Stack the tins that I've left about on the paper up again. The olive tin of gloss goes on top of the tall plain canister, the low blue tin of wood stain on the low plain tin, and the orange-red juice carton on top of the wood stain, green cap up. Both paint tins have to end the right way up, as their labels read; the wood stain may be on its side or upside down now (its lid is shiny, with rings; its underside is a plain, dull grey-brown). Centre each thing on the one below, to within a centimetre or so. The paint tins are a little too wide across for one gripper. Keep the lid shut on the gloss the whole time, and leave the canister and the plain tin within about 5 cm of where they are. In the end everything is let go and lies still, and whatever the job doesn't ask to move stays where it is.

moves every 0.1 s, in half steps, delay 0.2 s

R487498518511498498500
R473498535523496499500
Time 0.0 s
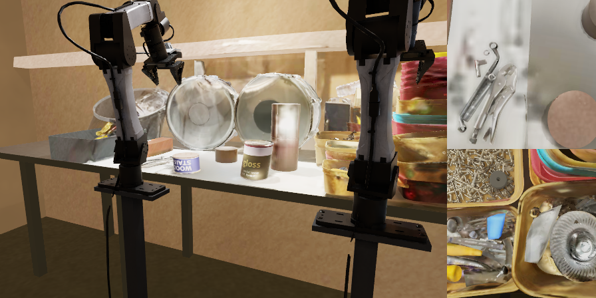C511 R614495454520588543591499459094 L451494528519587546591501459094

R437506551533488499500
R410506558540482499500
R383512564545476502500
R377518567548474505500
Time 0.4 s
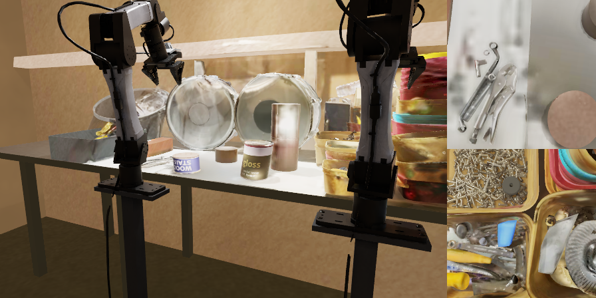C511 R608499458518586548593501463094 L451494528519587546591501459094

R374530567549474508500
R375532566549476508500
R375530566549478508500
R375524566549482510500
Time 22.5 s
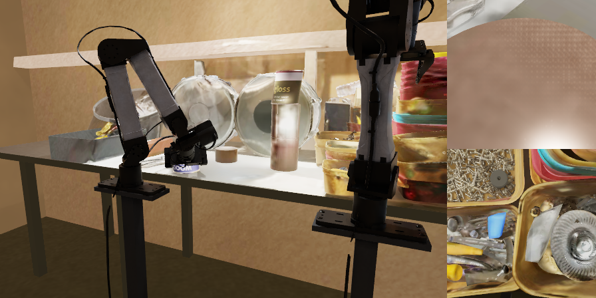C511 R614495454520589542591500458093 L467563514490550586599495515094

L504498501
L504498501
L503498502
L503498502
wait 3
L500498500500500500486
L500498500500500500486
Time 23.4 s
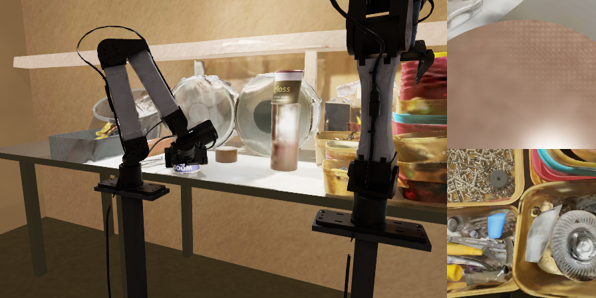C511 R614495454520588542591500458093 L467562515490550586599494515094

L500498500500500500489
L500500500500500500489
L500498500500500500489
L496492495494502505490
L491486489487506511490
L499486480474510509490
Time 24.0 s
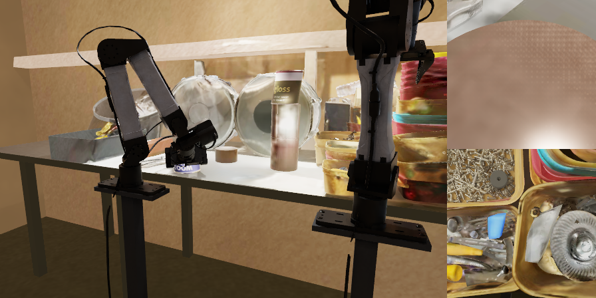C511 R614495454520588542591500458093 L467562515490550586599494515092

L506492475464516506490
L524482480452518495490
L534472483443518487490
L546462486439520479490
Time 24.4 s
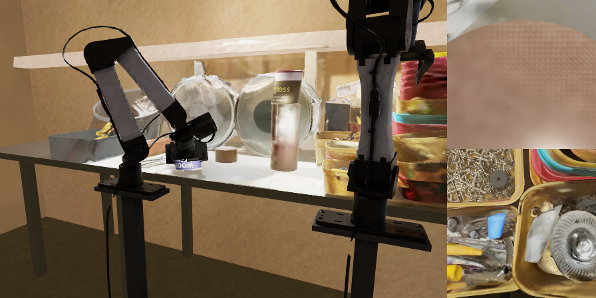C511 R614495454520588542591500458093 L469560512496560580599492511092

L553462484437524475490
L548472478434526475490
L547476472434528473490
L548478470432530471490
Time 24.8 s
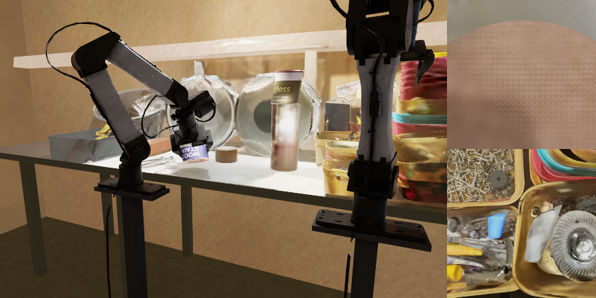C511 R614495454520588542591500458093 L475553513510579561597480511092

L548482468432532469490
L545486468430532467490
L542484466431532463490
L540484472432530461490
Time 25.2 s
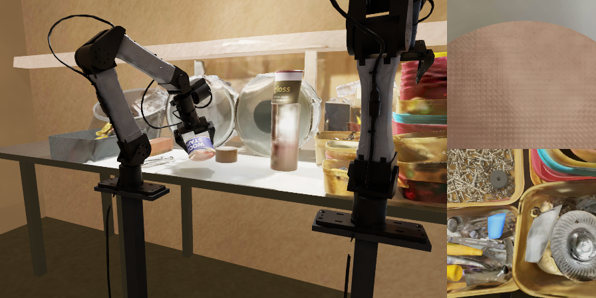C511 R614495454520588542591500458093 L480549513526590534594468512092

L537482475433528460490
L533486477437526460490
L529486479441524463490
L527488480448520466490
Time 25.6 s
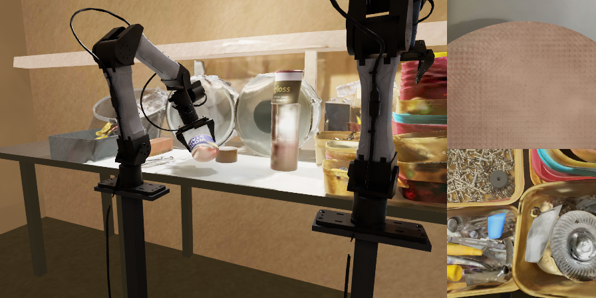C511 R614495454520588542591500458093 L483549514540592505590460517092

L526488484454516468490
L523490482462512473490
L520492482467510477490
L518488481477508481490
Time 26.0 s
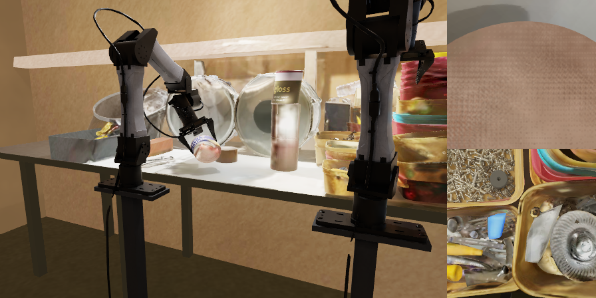C511 R614495454520588542591500458093 L484550516549586484586455521092

L516486482480506483490
L514484480483504486490
L514484480483504486490
L511486481484504488490
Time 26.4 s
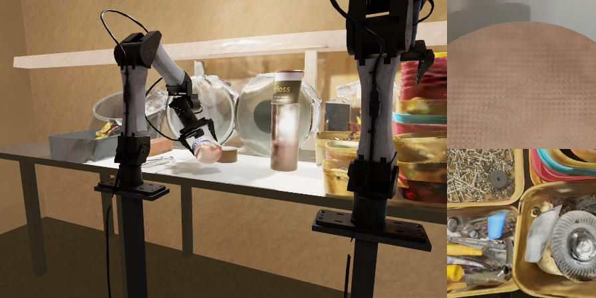C511 R614495454520588542591500458093 L485550516551583479585453522092

L511486481484504488490
L510488483485502490490
L508490486489502492490
L507492490493500493490
